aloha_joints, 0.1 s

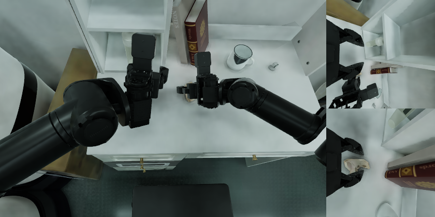R joints -49 -12 65 -72 -87 32 -55, 555 20 18, 55 7 -83, 13 -99 0, 61. L joints -37 65 -49 -130 95 25 57, 511 187 227, 81 -11 -58, -14 -99 -1, 62. Camera 151 186 719, 40 -7 -91, -3 -100 6
[-0.647, 1.131, -0.850, -2.270, 1.651, 0.445, 0.992, 0.67, -0.847, -0.202, 1.143, -1.260, -1.525, 0.567, -0.965, 0.66]

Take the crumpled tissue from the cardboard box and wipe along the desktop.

[-0.647, 1.131, -0.850, -2.270, 1.651, 0.445, 0.992, 0.67, -0.860, -0.208, 1.177, -1.255, -1.535, 0.542, -0.962, 0.67]
